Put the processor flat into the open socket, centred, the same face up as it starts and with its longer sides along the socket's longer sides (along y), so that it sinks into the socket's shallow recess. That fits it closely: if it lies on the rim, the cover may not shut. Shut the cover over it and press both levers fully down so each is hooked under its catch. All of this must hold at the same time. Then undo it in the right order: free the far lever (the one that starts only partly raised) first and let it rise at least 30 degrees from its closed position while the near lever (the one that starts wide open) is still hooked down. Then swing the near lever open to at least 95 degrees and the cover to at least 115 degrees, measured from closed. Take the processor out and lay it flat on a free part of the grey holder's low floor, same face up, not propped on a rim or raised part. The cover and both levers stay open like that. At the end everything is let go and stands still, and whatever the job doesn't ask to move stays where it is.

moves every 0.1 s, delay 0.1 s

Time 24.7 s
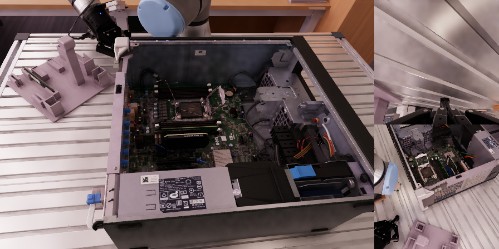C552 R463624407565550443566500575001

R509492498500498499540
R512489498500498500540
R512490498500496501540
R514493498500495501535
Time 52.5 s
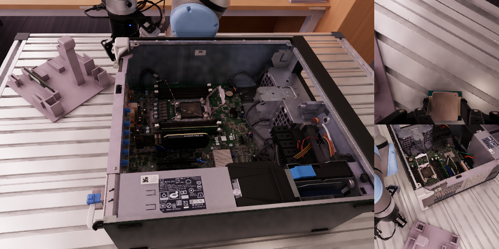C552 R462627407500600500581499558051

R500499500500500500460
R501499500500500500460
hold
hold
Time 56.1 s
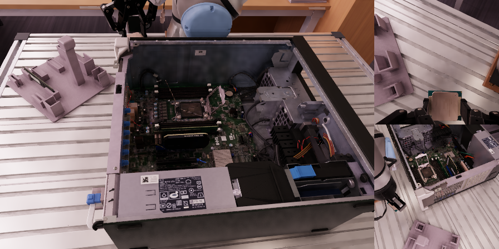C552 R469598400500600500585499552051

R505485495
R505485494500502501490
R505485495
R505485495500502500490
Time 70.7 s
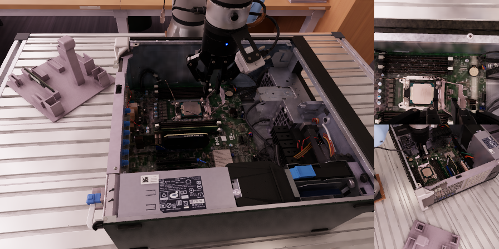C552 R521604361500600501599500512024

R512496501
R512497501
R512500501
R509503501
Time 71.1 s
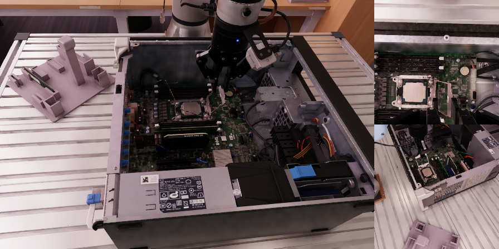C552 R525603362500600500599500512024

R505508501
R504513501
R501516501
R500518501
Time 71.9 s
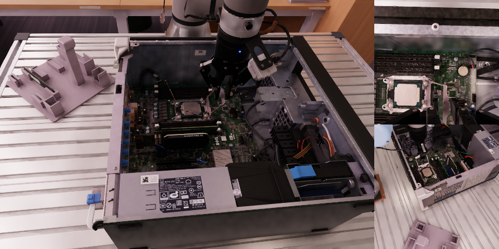C552 R526609362500600500599500512024

R487498499
R484495500
R484493498
R486494499
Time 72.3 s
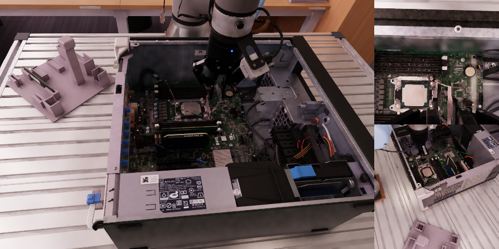C552 R521608362500600501599500511024

R486496498
R485497499
R483498498
R486499499
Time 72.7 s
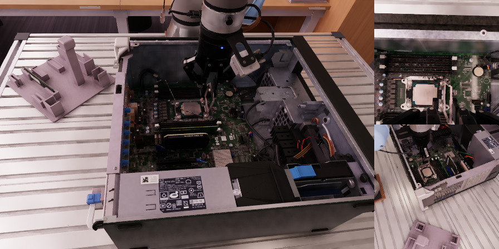C552 R516607361500600501599500512024

R487501498
R487502499
R486506499
R486509499
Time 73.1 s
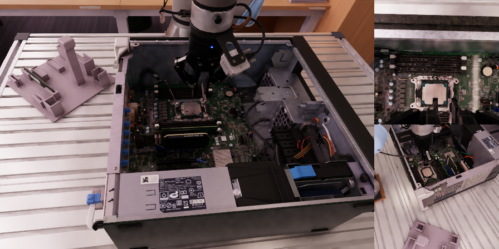C552 R512607360500600500599500511024

R486512499
R488510500
R490511500
R491513500
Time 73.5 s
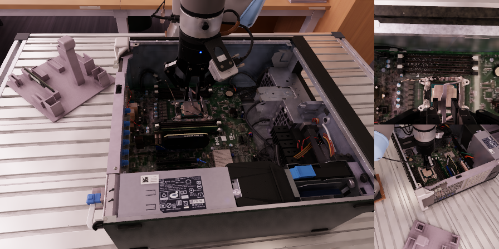C552 R507610360500600500599500512024

R489515500
R492512501
R493511501
R495511500
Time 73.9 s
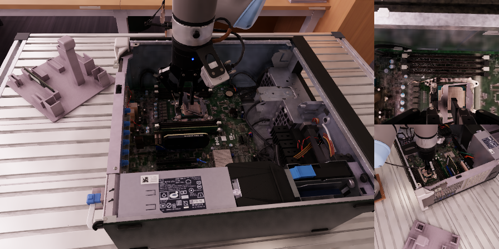C552 R504613359500600500599500512024

R494513500
R495512501
R495508501
R494505501
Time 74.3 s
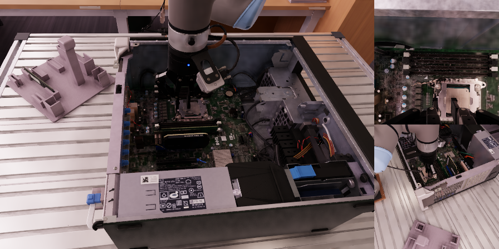C552 R503617359500600500599500511024

R492498501
R489494502
R488489502
R487489501
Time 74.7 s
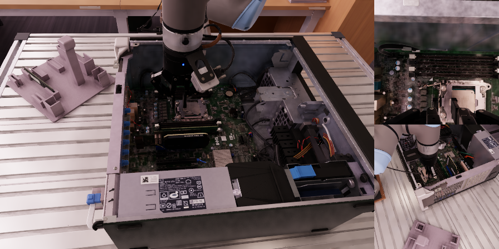C552 R499615359500600501599500512024

R487488501
R490492502
R492493503
R493495505
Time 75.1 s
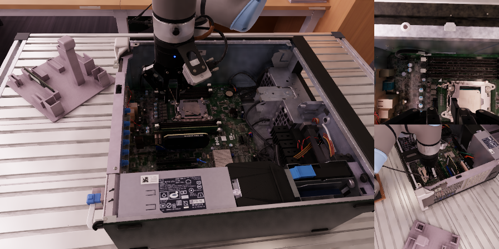C552 R495612360500600501599500512024

R493495508
R494496511
R497498515
R498499517
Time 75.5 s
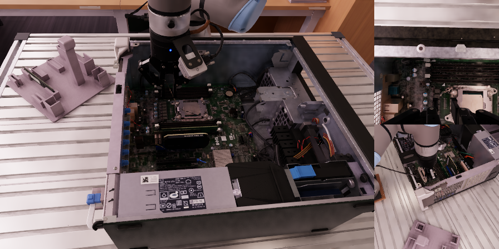C552 R494610363500600500599500511024

R499500514
R501499509
R504498505
R509497504
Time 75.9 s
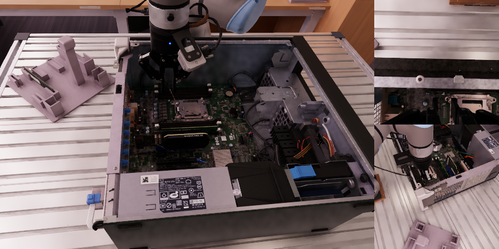C552 R494610367500600500599500512024

R513496503
R515496503
R516497502
R516498502
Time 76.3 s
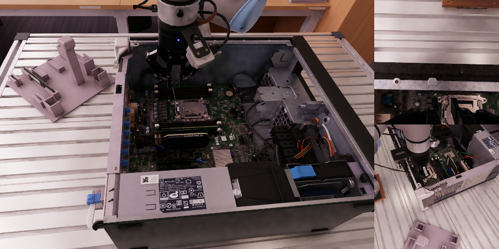C552 R499608368500600500599500512024

R517500502
R516502503
R516505503
R515506502
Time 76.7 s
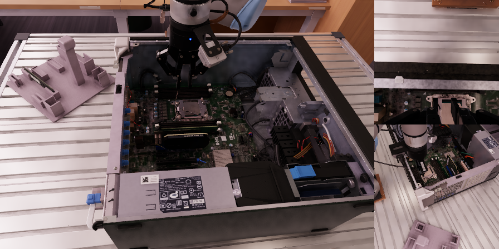C552 R505609369500600501599500512024

R514507501
R514509502
R513511503
R511512502
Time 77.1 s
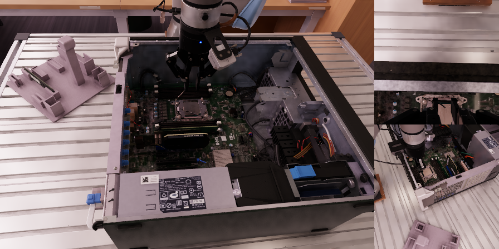C552 R510611369500600500599500512024

R509512501
R508513502
R507511502
R505511502
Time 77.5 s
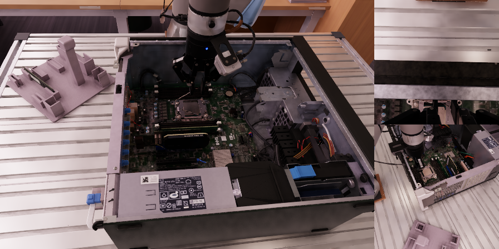C552 R512614369500600500599500512024

R504510502
R504510502
R503509502
R503509502
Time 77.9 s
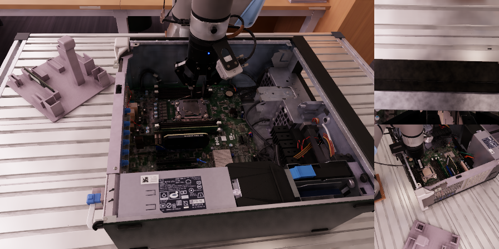C552 R513617369500600500599500512024

R502507502
R502506501
R501505501
R501504501
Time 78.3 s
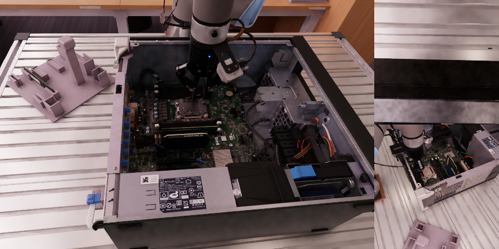C552 R514619369500600500599500512024

R500503502
R500496500
R500490499
R500485497
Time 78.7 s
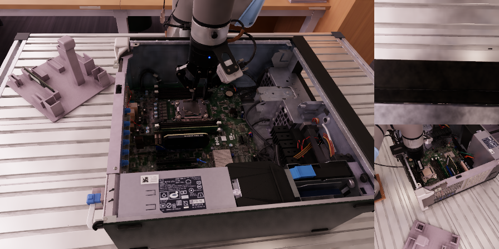C552 R514617369500600501599500512024

R500491498
R500497499
hold
hold
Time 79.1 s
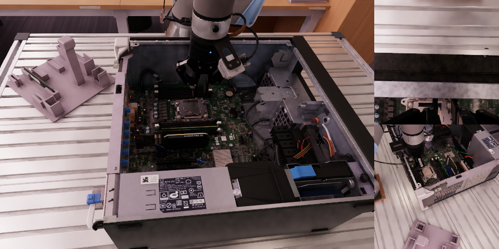C552 R514615369500600500599500512024

R498498495
R496496490
R495494485
R496495486
R496495486
R495495486
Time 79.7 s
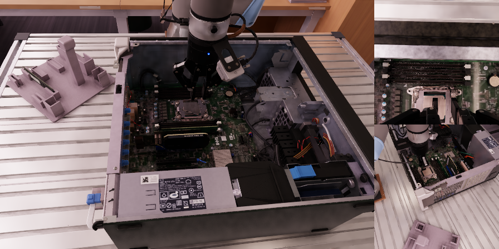C552 R512613363500600500599500512024

R495495486
R497497489
R498498489
R498498488
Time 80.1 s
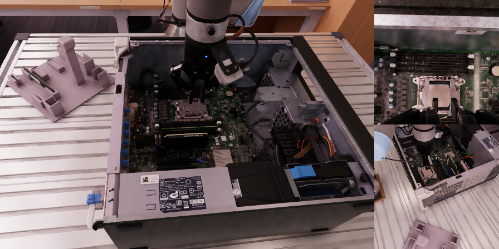C552 R511611359500600500599500512024

R498498487
R499499487
R500501486
R500501487
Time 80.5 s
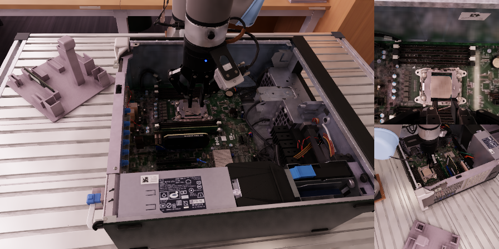C552 R510610353500600500599500512024

R500503492
R499504496
R496509497
R493513498
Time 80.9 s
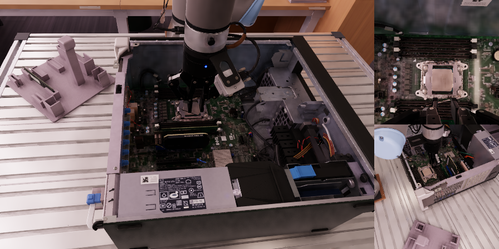C552 R510611351500600500599500512024

R492516499
R495511500
R497510501
R497509501
